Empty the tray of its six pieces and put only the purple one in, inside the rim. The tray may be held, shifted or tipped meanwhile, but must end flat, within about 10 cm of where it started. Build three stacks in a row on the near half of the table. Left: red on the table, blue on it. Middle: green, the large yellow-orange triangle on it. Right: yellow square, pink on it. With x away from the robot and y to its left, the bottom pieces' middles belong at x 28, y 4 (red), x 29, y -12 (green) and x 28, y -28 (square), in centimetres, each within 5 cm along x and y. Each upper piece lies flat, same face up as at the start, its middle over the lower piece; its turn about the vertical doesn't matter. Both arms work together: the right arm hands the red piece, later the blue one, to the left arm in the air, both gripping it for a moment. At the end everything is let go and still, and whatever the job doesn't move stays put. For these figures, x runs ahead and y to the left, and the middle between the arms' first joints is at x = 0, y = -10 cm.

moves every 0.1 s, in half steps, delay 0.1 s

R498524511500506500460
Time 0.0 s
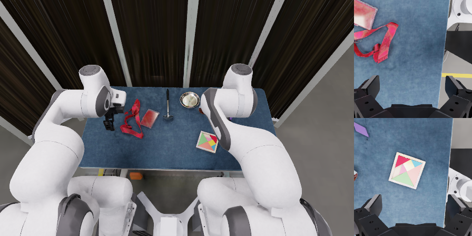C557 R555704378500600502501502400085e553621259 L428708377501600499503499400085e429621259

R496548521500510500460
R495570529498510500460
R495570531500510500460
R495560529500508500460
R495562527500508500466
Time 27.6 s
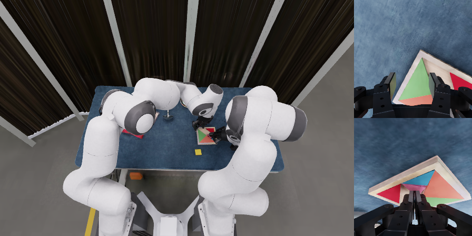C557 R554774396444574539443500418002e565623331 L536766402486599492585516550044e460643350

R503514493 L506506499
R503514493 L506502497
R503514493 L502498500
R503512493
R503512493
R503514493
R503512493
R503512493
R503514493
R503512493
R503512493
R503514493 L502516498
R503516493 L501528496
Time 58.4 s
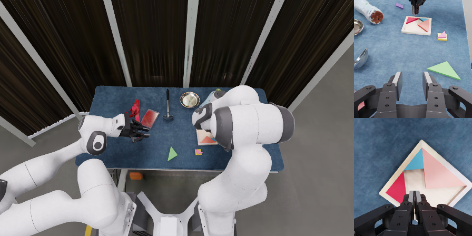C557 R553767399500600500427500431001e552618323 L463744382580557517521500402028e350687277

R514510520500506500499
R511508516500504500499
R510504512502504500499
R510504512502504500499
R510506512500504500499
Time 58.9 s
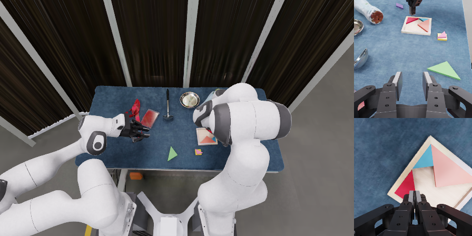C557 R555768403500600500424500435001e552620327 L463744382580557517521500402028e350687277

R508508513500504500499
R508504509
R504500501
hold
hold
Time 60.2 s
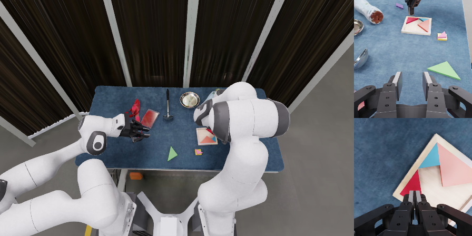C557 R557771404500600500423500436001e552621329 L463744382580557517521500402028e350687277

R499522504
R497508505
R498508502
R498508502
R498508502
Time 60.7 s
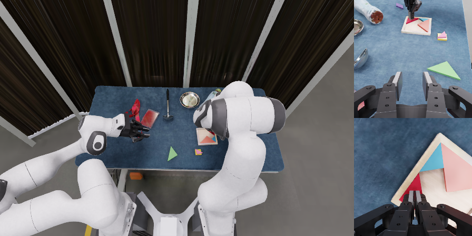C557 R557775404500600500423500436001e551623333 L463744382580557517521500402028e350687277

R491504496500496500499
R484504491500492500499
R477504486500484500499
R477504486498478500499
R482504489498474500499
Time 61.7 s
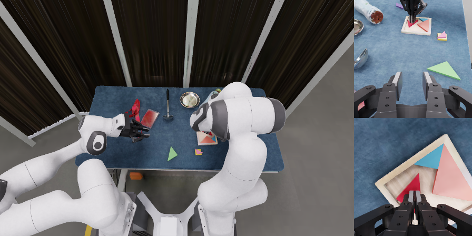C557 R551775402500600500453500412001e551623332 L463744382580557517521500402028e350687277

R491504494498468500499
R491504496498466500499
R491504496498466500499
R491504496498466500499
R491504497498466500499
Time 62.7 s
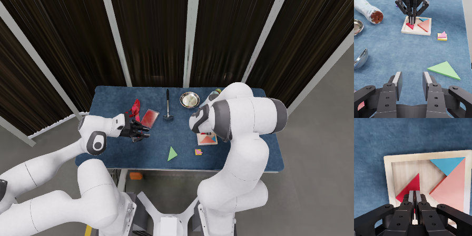C557 R548775401500600500501500400001e552622332 L463744382580557517521500402028e350687277

R510484498500514500526
R518486499500524500526
R522496496500522500523
R514498500498518500514
R510498498500514500505
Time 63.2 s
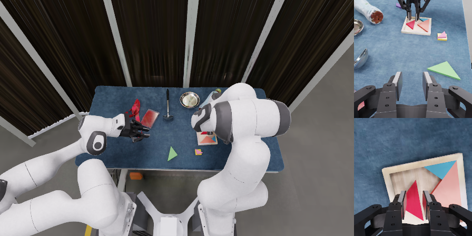C557 R552772401500600500487500401026e553621329 L463744382580557517521500402028e350687277

R512500498500514500500
R514500500500514500500
R514500500500514500500
R510500500500510500500
hold
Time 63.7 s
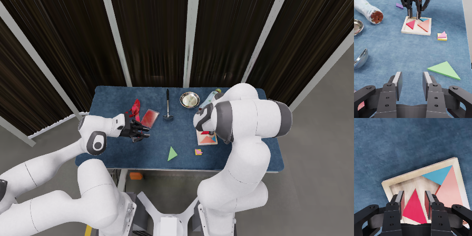C557 R555772401501600500474500403028e554621329 L463744382580557517521500402028e350687277

hold
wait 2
R496506501500504502500
R494512501500508502500
R494518501500510500500
R496516501500508500500
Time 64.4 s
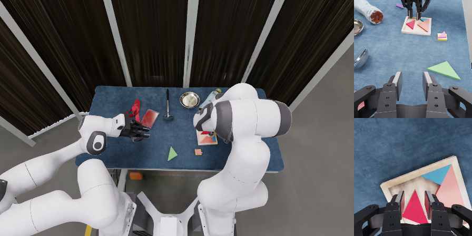C557 R555773400500600500470500405028e554621330 L463744382580557517521500402028e350687277

R498512502
R502510502
R502508502
R500504502
hold
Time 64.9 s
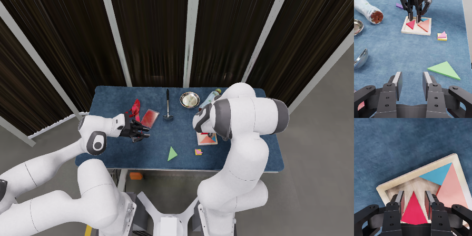C557 R554776400500600500468500405028e553623332 L463744382580557517521500402028e350687277

hold
hold
R500502502498500500472
R500502502498500500472
R500502502500500500476
R502500500500500500485
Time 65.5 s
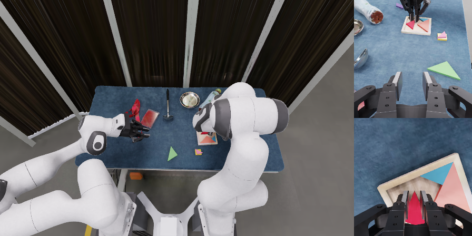C557 R554776401500600500468499405015e553623333 L463744382580557517521500402028e350687277

R502500498500500500485
R502500498500500500485
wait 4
R500490500
R500478500
R483462495500504500490
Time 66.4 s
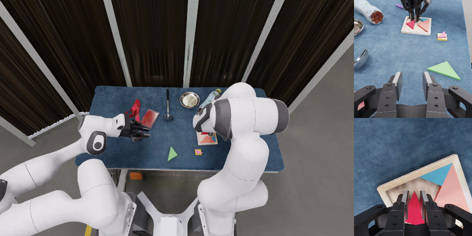C557 R555775400500600500468500405015e553622331 L463744382580557517521500402028e350687277

R468454490500508500490
R446460483500508498490
R438470481500508498490
R438478481500508498490
R438480481500506500490
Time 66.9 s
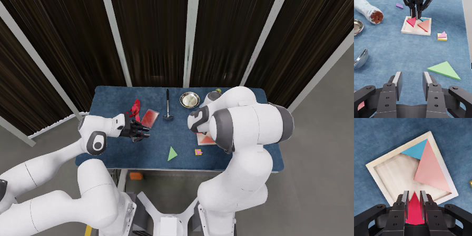C557 R543766397500600500462500408015e551618321 L463744382580557517521500402028e350687277

R438480481500506500490
R435482479500506500490
R433484479500508500490
R433484479502508500490
R434486481502506500490
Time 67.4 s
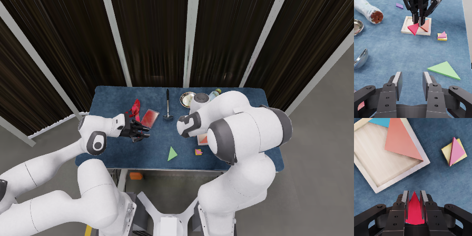C557 R525762391500600500456500410015e548616315 L463744382580557517521500402028e350687278

R433486479500506500490 L510506500
R434488481500508500490 L519514503
R434488483500508500490 L527518503
R432490482500508500490 L534522506
R438490485500506500490 L531524505
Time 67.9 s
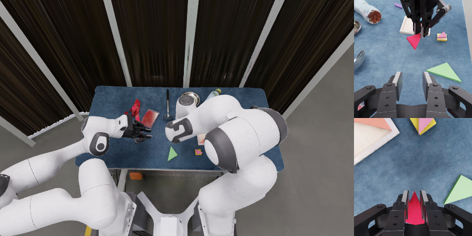C557 R508760385500600500451500413015e545616312 L468747382580557517521499402028e349686284

R447490489500506500490 L531522505
R458494491 L523518504
R466496494500504500490 L519514505
R469498497 L515512503
R475498498500504500490 L513510502e500508520
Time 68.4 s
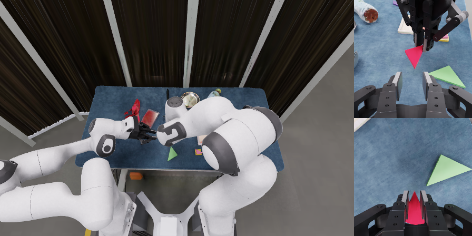C557 R499758382499600500448500415015e543616311 L473751383580557517521500402028e348684294

R480498500 L511508502e499512516
R484498501 L509506503
R484498501500502500490 L511506502
R482498501 L511506504
R482498499500504498490 L511506504
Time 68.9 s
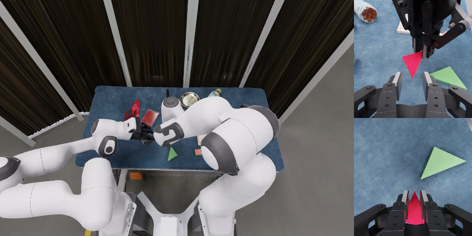C557 R494758382499600500446499416015e542616312 L475753383580557517521500402028e348685297

R488498500 L509504503
R494498501 L504504501
hold
hold
hold
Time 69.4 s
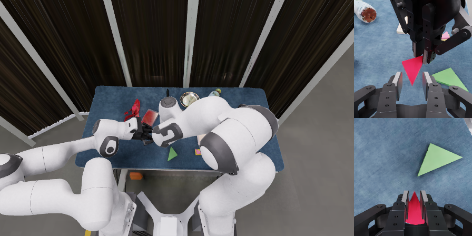C557 R493758381500600500445500417015e542616312 L476753383580557517521500402028e348685300

hold
L509506503
L515508503
L517510505
L513508506
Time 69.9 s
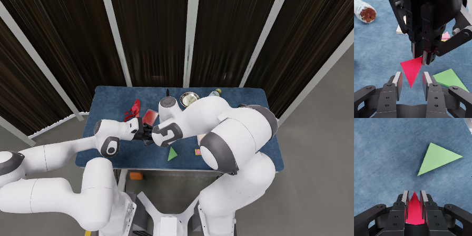C557 R492758382500600500445500417015e542616312 L478754383580557517521500402028e348685303

L509510504
L511508502
L513508502
L507504503
hold
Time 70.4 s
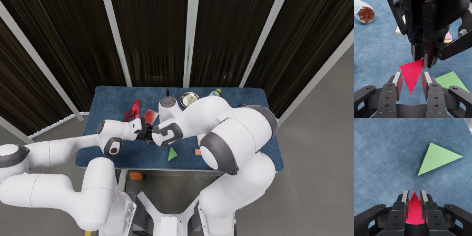C557 R492758382500600500445500417015e542616312 L481756384580557517521500402028e349685309

L498500500500498500472
L500500500500498500472
L500500498500500500476
L500500500500500500484
L500500500500500500487
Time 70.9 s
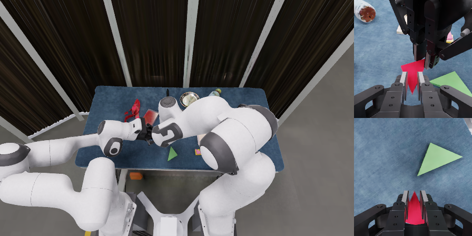C557 R492758381500600499445500417015e542616312 L481756384580557518522500402013e350685310

L500500500500500500487
L500500500500500500487
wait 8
R500500502500500502515
R500500500500500502515
R500500500500500500515
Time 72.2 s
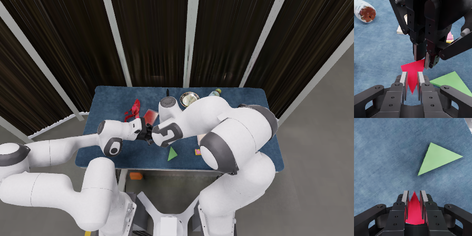C557 R492758382500600500445500417019e542616312 L481756384580557517522500402013e350685310

R499502496500500498506
R499502496
hold
hold
hold
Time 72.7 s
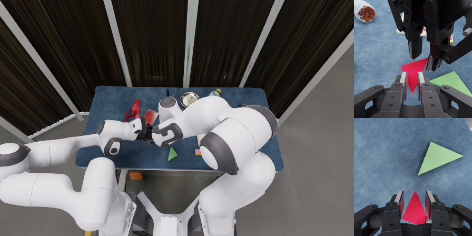C557 R492758382500600500445500417029e542616312 L481756384580557517522500402013e350685310

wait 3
R508490497
R515480491
R528478489501482504500
R536486487499466506500
R556500496497462509471 L478500502
R567504502497462509471 L456498504
R564502505499466508475 L434506494
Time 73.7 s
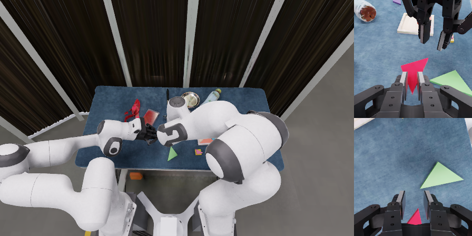C557 R502755380497600499466498406021e546614306 L479757385580558518522500402013e349685307

R556502504499470508484 L431510478500498500490
R537502504501476506494 L447512479
R541504505499476506500 L451516478
R546504506499472506500 L451522476
R546504506499476506500 L447522475
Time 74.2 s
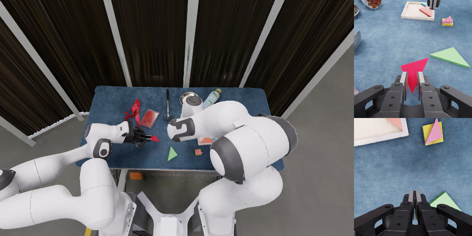C557 R515757381492600497492496400002e549614305 L463761381579558519523500403013e349688284

R546504508499476504499 L449522466
R541506505499474504499 L454528461
R542506507499476506499 L459530465500500498490
R553508511499470506499 L476534458
R559510512499464508499 L494536446500498500490
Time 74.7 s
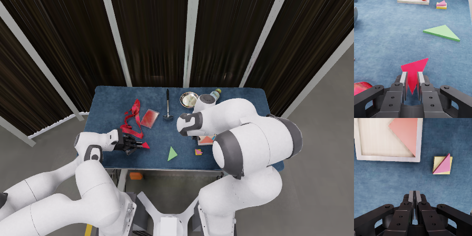C557 R527758383490599494516496401002e551614307 L450768373580558519524500403013e353690266

R568514514499464508499 L505530462
R568516514497462509499 L502520489
R561516513497462507499 L501512504
R560514516499464506499 L503510504
R536510510501478506499 L502504502
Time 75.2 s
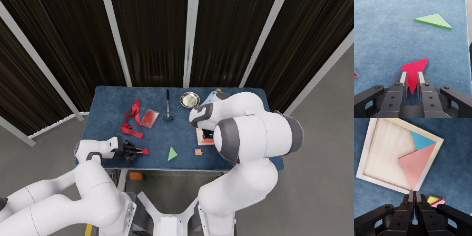C557 R544762386487598489549497413002e553615313 L450774368579558520524500403013e354689262

R529510505499482504499
R525510506499480504499 Le504514489
R534512510499480504499 Le504514487
R530510509499484504499
R511504504500492502499
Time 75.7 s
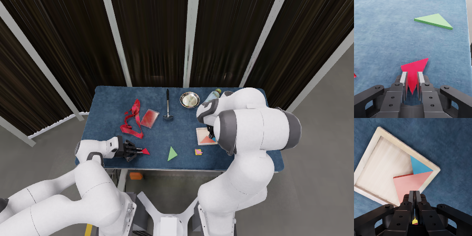C557 R553765388486598486564498423002e554617319 L451775368579557520525500403013e354691262

R507506503500492502499
R508510501501488504499
R511512504499486504499
R511510506500488502499
R509508504500488502499 Le504510491
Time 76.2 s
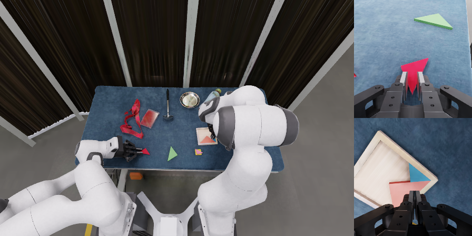C557 R556767389486598484572499430002e554618322 L451775368579557520524500403013e355691262

R511508502500488502499 Le504512491
R509506503500492502499
R503502504
hold
hold
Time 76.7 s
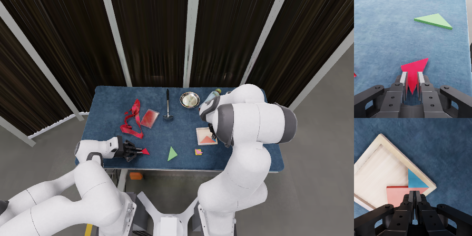C557 R558769389486597483576500435002e554619324 L451774368579558520524500403013e355692261

hold
hold
hold
hold
L500500500500500500514
L500500500500500500511
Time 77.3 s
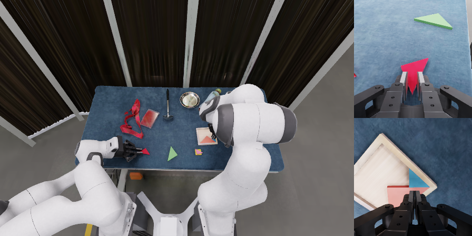C557 R557769389486597483576500435002e554619324 L451775368579558520524500403013e355693261

L500500500500500500511
hold
hold
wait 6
L494488501
L490474502
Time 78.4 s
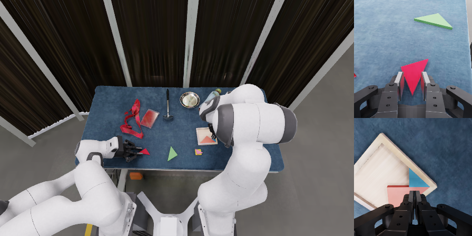C557 R557769389486597483576500435002e554619324 L451774368579558520524500403024e355693261

L505462519
L523462537500504500500
L551474544
L563486544
L567494535
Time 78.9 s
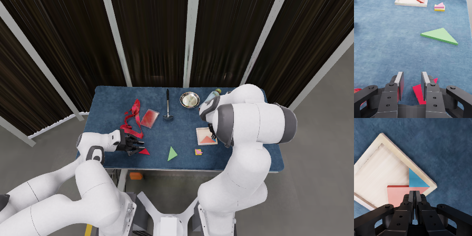C557 R557769389486597483576500435002e554619324 L456767374580557519523500403024e352693268

L540496521e483492576
L541498515500502500500e488486579
L553498513
L574496515
L554500517
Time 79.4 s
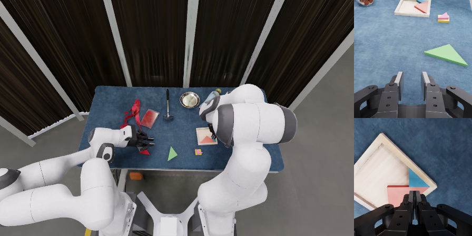C557 R557769389486597483576500435002e554619324 L470765379580557518522500402024e348693290

L547502512
L549500503500500502500
L573498499e522490610
L552500507e520488590
L547502512502502500500
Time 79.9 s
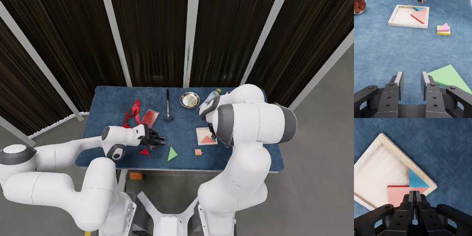C557 R557769389486597483576500435002e554619324 L486765381580558516521499402024e350694313

L548500506
L565498501e519546551
L575502513500502500500e534538575
L571504524
L572500528500504500500
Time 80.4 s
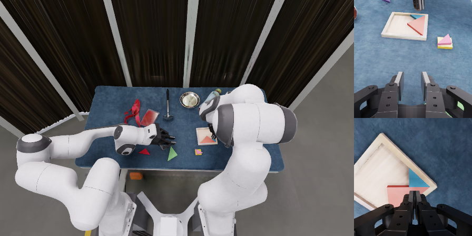C557 R557769389486597483576500435002e554619324 L500766383580558516520500402024e356702329

L569504522e545524569
L567504521e550504576
L569500524
R500510500 L575502521502502500500
R500520500 L569508522e560508562
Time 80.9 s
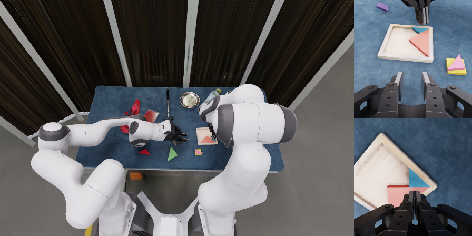C557 R557769389485597483576500435002e554619325 L520767389580558514518500402024e369708348

R500526502 L567510521500502500500e564494564
R500524502 L571510522502504500500
R499516504 L573512523500504500500
R500508502 L539514511e547488536
R500506502 L511514504e529468527
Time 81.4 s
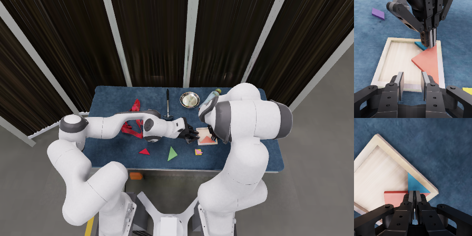C557 R557774389486597483576500435002e553621328 L536772393581558513516499401024e382711359

R500506502 L496510501
R498508502 L500514500
R498510502 L505518493e519490513
R495508507 L502512498e521472517
R492504512 L500510498
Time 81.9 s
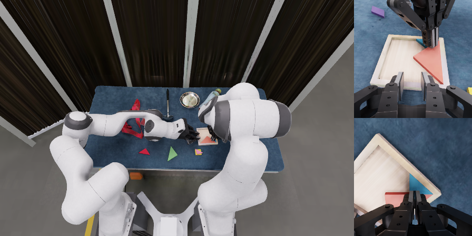C557 R557774389486597483576500435002e553621330 L535773394582556513517500401024e386708362

R489504516 L500510498
R487504517 L500510498
R486504515 L500510498e516480511
R486504513 L500510498e519474513
R486504513498498500499 L500510498
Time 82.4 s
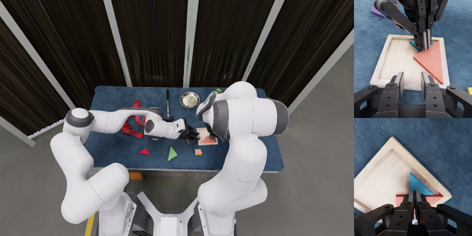C557 R555774392486598483577500436002e552622331 L535773394581556513517500401024e388704364

R486504513 L500510498
R486504513 L500510498
R486504511 L500510498
R485504509500498500499 L500510498e514484510
R484504511500496500499 L500510498e516482509
